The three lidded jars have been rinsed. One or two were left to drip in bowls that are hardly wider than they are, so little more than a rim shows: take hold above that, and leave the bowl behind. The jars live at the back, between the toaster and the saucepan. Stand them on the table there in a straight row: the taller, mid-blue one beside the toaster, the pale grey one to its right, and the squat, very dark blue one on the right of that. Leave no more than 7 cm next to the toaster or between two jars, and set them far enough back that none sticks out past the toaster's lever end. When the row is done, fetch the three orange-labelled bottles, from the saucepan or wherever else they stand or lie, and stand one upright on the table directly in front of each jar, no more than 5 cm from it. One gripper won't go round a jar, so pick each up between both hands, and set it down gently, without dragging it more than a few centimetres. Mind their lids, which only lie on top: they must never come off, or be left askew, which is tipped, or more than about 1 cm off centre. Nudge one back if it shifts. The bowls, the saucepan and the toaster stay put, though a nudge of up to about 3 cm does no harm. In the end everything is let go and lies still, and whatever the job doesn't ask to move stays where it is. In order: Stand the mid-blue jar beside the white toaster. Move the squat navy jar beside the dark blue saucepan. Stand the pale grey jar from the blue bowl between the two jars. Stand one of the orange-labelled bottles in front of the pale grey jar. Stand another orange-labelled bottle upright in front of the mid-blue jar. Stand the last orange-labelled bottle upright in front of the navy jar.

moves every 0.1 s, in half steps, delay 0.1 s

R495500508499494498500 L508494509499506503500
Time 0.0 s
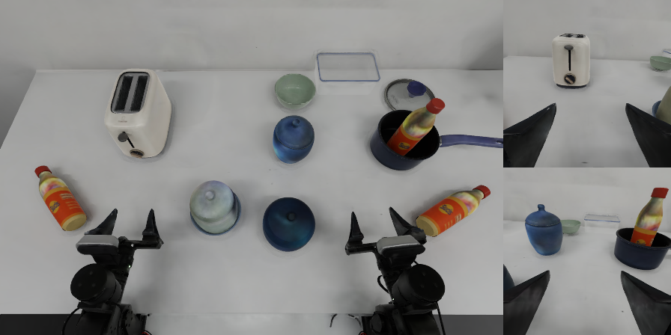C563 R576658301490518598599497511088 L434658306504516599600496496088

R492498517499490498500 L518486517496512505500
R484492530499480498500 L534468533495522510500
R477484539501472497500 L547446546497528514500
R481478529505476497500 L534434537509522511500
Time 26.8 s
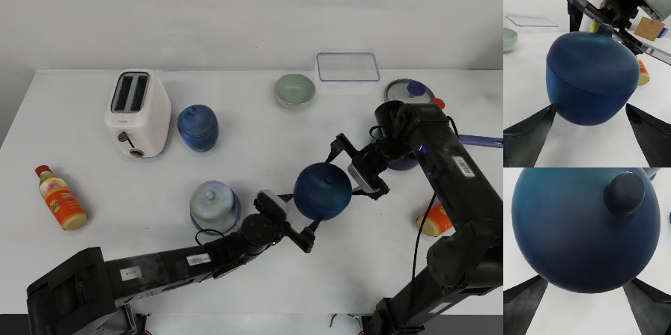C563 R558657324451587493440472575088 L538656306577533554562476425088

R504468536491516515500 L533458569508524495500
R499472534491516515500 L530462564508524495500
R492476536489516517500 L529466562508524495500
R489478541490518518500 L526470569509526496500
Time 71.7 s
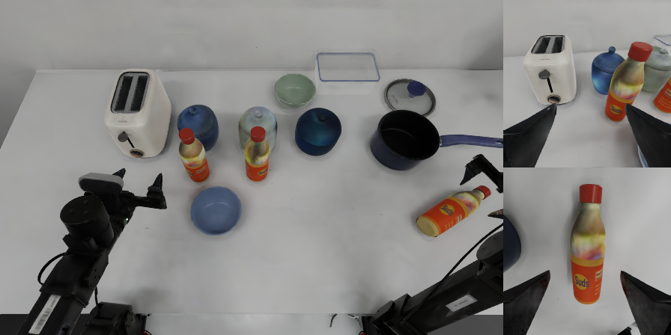C563 R642660308493600504548507412087 L442642323515538591599500484087

R498502497
hold
hold
hold
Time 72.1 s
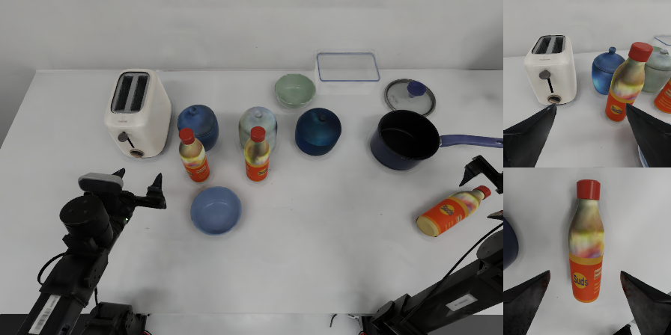C563 R641660308492600502547506412087 L442642323514538591599500484087

hold
R498516501
R498532501
R499554503
R502564506
R502564506504502495500
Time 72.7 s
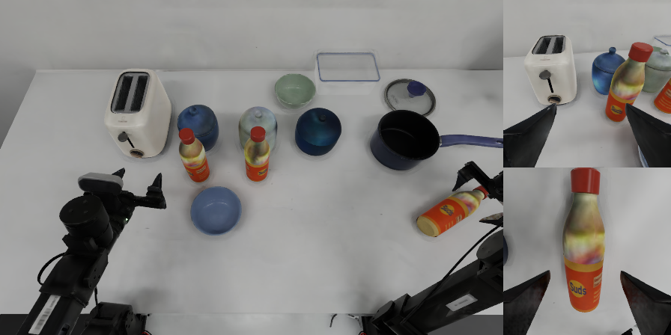C563 R641668307490600500547505412087 L442642323514538592599500484087

R501560509504502495500
R501550509
R502542511
R504526507502500499461
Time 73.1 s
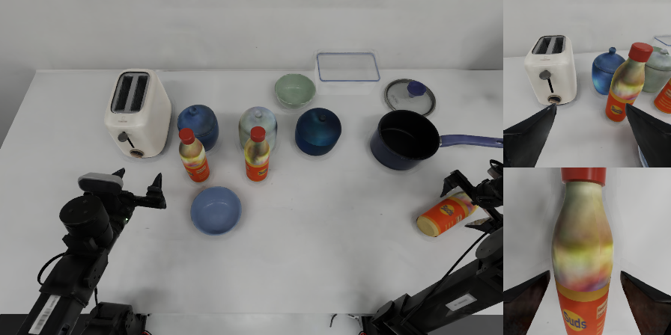C563 R640679307491600501546505411087 L442642323514538592599500484087

R503510505502500499461
R502500503502498499475
R501500502502500499486
R501500502502500499486
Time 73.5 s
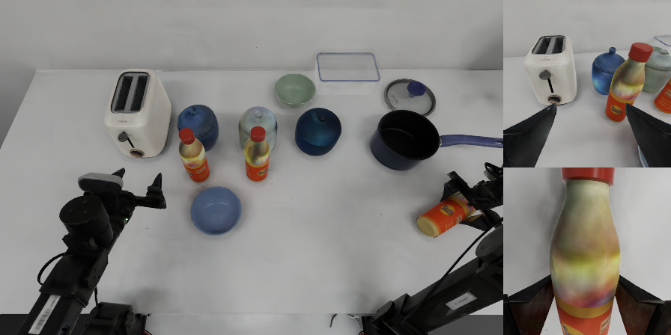C563 R640681308491600502546505411063 L442642323514538592599500484087

R501500502502498499486
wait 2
R501490502
R501480502
R500460500
R497446499
R495440496
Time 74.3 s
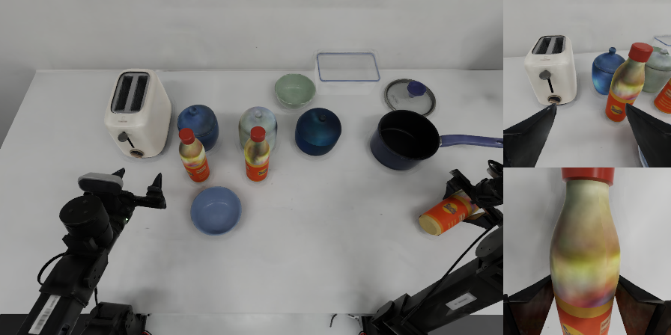C563 R641678308492600502546506411063 L442642323514538592599500484087

R494440494
R494462494
R494480494
R495492496
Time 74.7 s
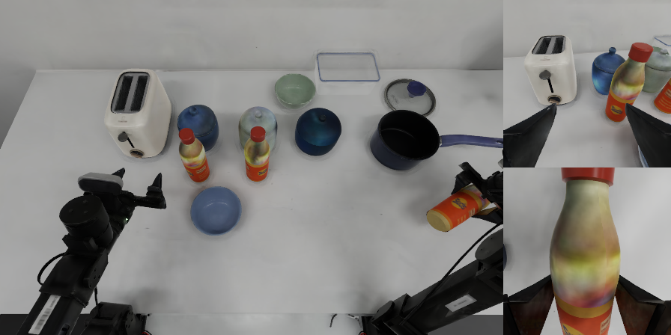C563 R641670308492600503546506412063 L442642323514538592599500484087

R498494497
R498494497
R498492497
R497494499
R498496501
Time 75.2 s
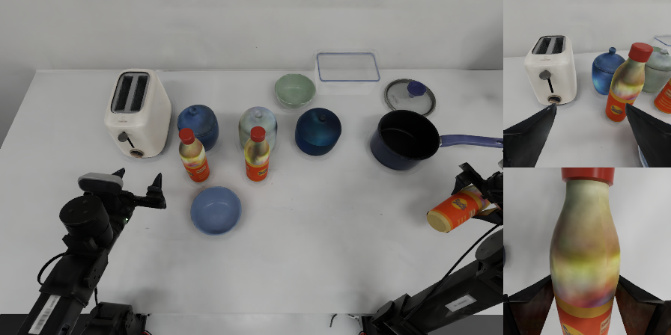C563 R640670308492600502546505412063 L442642323514538592599500484087

hold
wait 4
R491498504505498497490
R481496508509494496490
R465492516518488491490
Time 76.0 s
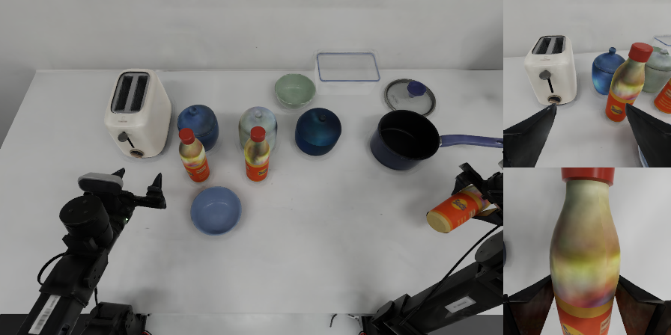C563 R639669308493600503547506412063 L442642323514538592599500484087

R453492526526482488490
R444490534532478486490
R444490539533478485490
R446488538535478484490
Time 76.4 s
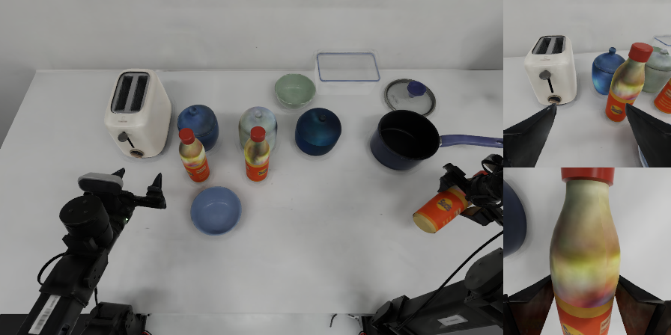C563 R629667310499599517557514419063 L442642323514538592599500484087

R445486541537478483490
R446484542537478483490
R445482543538478485490
R445480543538478485490
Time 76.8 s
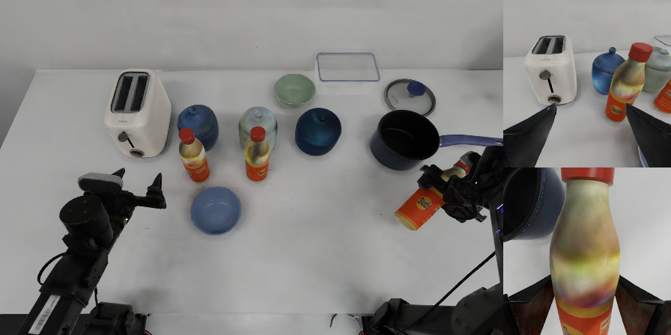C563 R617666314504593536570523432063 L442642323514538592599500484087

R445480543538478485490
R443476544540478484490
R443474544540480484490
R444470546541480483490
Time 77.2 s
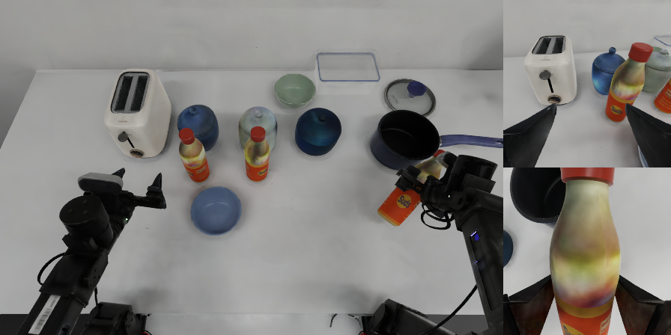C563 R605664319505584554581528449063 L442642323514538592599500484087

R447468547542480484490
R446466545542480484490
R444462546542480484490
R443460544544480483490
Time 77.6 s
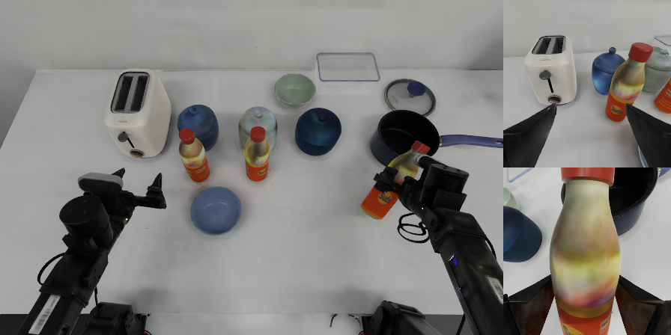C563 R593662324502571570590529467063 L442642323514538592599500484087

R443458544545482485490
R443456544545482485490
R443454544547480484490
R442452543547480484490
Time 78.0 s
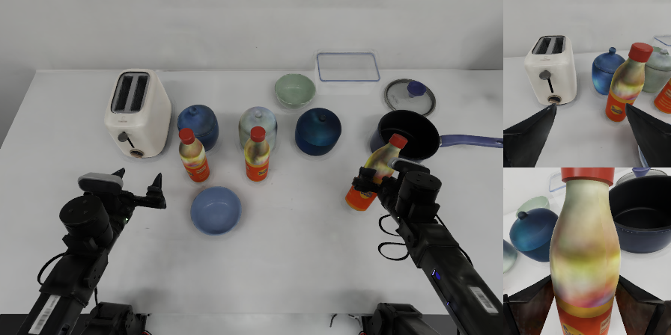C563 R581660329497556583595526486063 L442642323514538592599500484087

R439450542548480485490
R438450541548480485490
R439450538549480487490
R440452537549480487490
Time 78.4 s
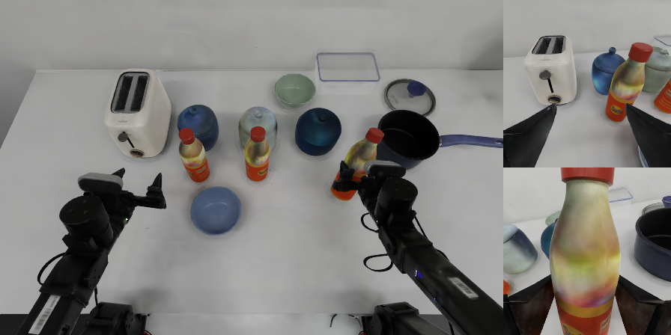C563 R569658334488539591598518505063 L442642323514538592599500484087

R439454535549480487490
R441460531547482488490
R450466526545484492490
R468466516536490496490
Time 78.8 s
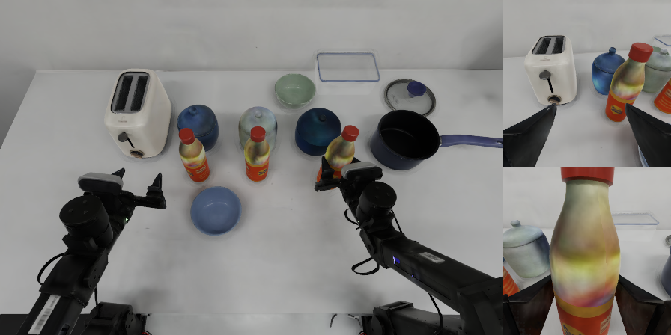C563 R558658340478522595598507521063 L442642323514538592599500484087

R480474510528492499490
R484482508524492501490
R486488504520494501490
R491486501517496501490
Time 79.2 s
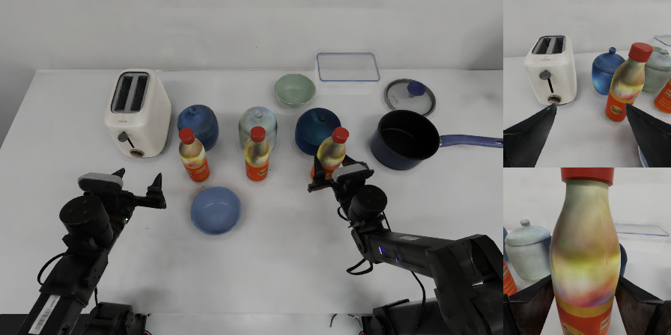C563 R555660342474514596597502526063 L442642323514538592599500484087

R496482501516498502490
R497486499514498503490
R497486499512498504490
R499492498509500503490
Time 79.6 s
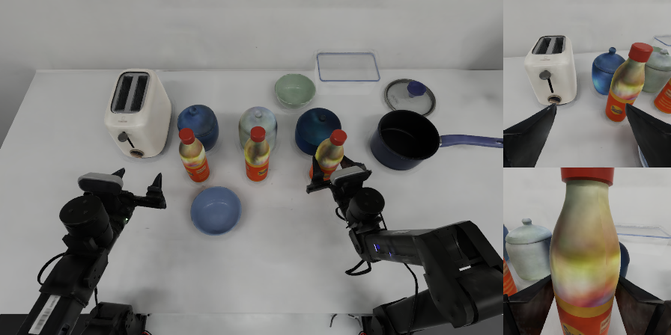C563 R554661342473510596596501527063 L442642323514538592599500484087

R499498498508500502490
R501502497506500501490
R499502496
R499502496
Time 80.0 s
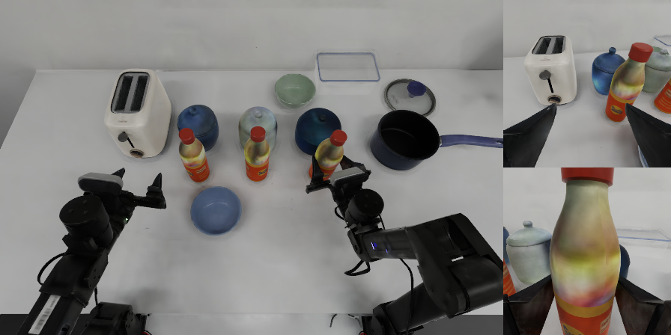C563 R554661343473507596596501527063 L442642323514538592599500484087

R499502496
R499502496
R499502496
hold
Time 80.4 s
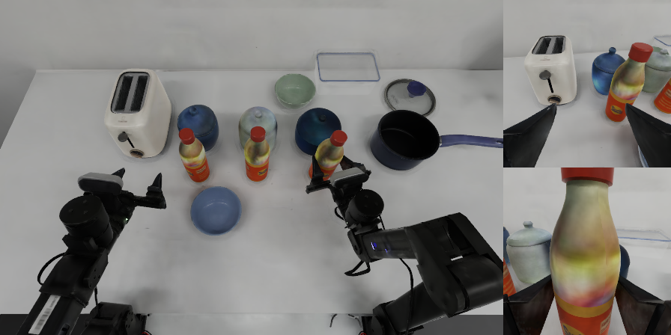C563 R554661343473506596596501527063 L442642323514538592599500484087

hold
hold
hold
hold
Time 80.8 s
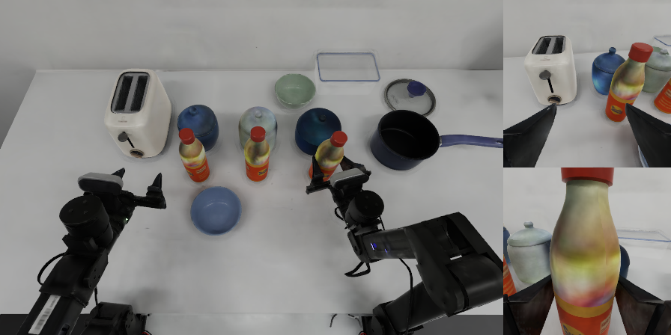C563 R554661342473506596596501527063 L442642323514538592599500484087

R500500500500500500525
R501500502500500500525
R501498502500500500518
hold
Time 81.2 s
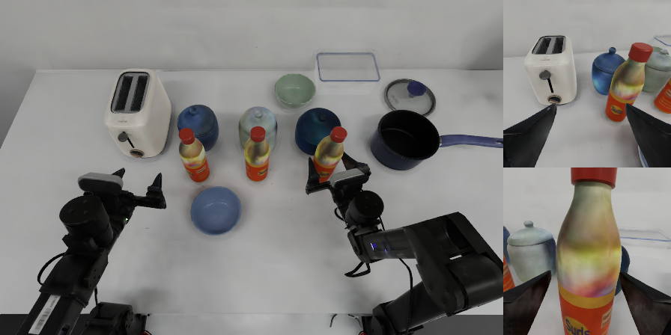C563 R554661342473506596596501527086 L442642323514538592599500484087

R504498488
R509498473
R513494454
R517490441
